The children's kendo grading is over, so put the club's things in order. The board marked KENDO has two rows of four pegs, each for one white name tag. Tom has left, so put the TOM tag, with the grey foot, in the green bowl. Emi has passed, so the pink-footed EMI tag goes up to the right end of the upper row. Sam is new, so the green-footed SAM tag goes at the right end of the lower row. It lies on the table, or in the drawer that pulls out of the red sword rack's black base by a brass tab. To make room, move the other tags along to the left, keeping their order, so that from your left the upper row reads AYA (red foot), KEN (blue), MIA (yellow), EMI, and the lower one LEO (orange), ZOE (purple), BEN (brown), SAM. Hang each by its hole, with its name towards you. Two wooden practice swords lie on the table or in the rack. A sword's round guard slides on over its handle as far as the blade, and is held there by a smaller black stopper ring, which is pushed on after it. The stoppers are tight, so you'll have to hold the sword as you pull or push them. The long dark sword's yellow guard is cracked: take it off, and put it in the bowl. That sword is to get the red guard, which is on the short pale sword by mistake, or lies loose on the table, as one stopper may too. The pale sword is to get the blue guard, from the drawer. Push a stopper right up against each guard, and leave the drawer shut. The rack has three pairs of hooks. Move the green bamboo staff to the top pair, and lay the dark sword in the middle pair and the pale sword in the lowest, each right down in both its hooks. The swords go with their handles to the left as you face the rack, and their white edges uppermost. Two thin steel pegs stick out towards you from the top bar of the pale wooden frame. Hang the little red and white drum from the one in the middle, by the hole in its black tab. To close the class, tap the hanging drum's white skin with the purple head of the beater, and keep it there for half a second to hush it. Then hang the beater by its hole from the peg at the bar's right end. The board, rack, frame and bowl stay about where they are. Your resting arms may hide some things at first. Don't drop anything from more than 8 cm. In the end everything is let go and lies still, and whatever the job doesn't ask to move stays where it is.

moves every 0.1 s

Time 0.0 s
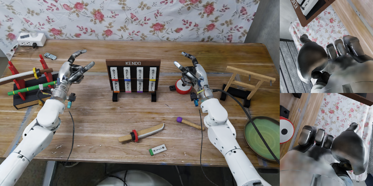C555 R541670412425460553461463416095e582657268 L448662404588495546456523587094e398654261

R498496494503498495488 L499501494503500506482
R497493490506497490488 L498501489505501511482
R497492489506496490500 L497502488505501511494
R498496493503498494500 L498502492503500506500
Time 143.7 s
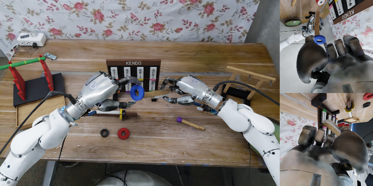C555 R524673371411545502522548415024e601646261 L496643350575557535523429567049e394654243

L503506499
L504507499
L504506499
L504505500
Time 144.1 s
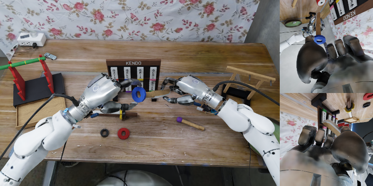C555 R524673371411545502522548415024e601646261 L497646350575557535523429567049e395655242

L504506502
L504505502
L503503503
L503502503
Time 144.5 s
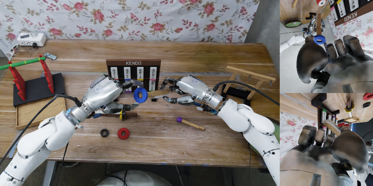C555 R524673371411545502522548415024e601646261 L498647351575557535523429567049e396656243

L503503503
L503503502
L503503502
L503503502
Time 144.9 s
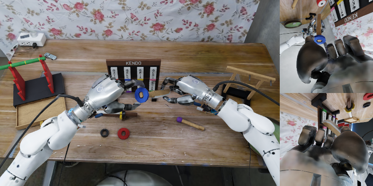C555 R524673371411545502522548415024e601646261 L499649352575557535523429567049e397656244

L504504503
L504505504
L503504503
L503503503
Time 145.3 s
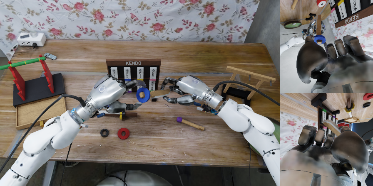C555 R524673371411545502522548415024e601646261 L501650353575557535523429567049e398657245

L504504503
L504504503
L504504503
L504504504
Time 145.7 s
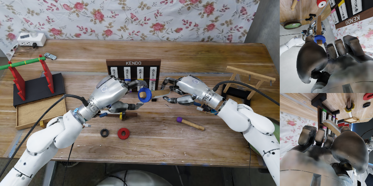C555 R524673371411545502522548415024e601646261 L502652354575557535523429567049e400657247

L504504503
L504504503
L504504503
L504504503
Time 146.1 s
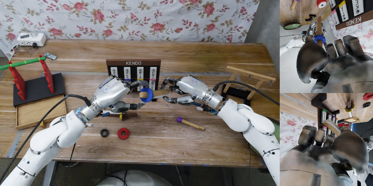C555 R524673371411545502522548415024e601646261 L503654356575557535523429567049e401658248

L504504503
L504504504
L504504503
L504504503
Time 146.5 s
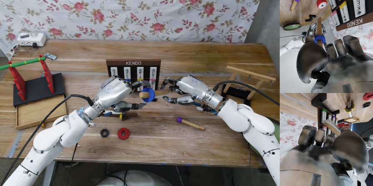C555 R524673371411545502522548415024e601646261 L505656357575557535523429567049e402659249

L504504503
L504504503
L504504503
L504504504
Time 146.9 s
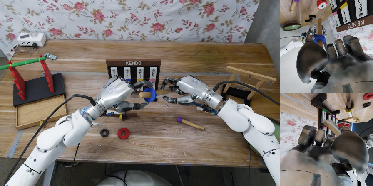C555 R524673371411545502522548415024e601646261 L506657358575557535523429567049e404659251

L504504503
L504504503
L504504503
L504504503
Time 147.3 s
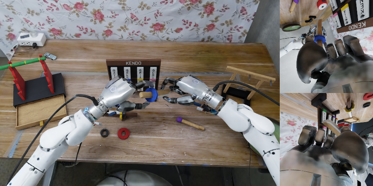C555 R524673371411545502522548415024e601646261 L508659359575557535523429567049e405660252

L504504503
L504504504
L504504503
L502502502
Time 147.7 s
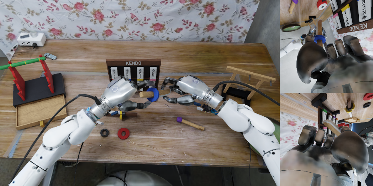C555 R524673371411545502522548415024e601646261 L509660361575556535522429567049e406660253

hold
L500500500
hold
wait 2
L500500500500500500521
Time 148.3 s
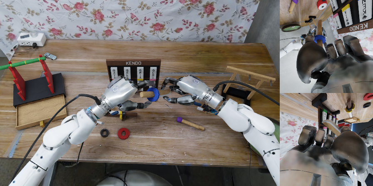C555 R524673371411545503522548415024e601646261 L509660361575556535523429566050e406660254

L500500500500500500521
L500500500500500500514
R501502502
R501502501
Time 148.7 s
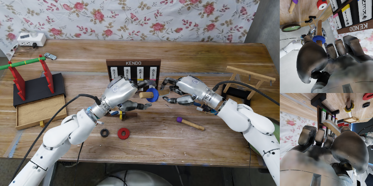C555 R523673370411545502522548415024e601646261 L509660361575556535523429567063e406660253

hold
hold
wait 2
L492490493
L484481486
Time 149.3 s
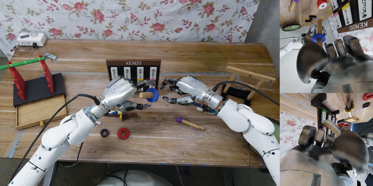C555 R524673370411545502522548415024e601646261 L509659360575556535523429567063e406660253

L478476483
L477478483
L477478483
L477478483
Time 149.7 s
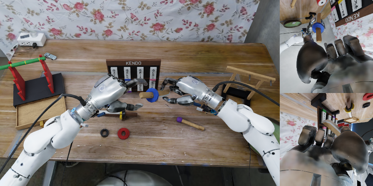C555 R524673370411545502522548415024e601646261 L500648352575556535522429566063e398656245

L475488484499500503500
L474497486497500505500
L476514492494500508500
L480525497493500509500
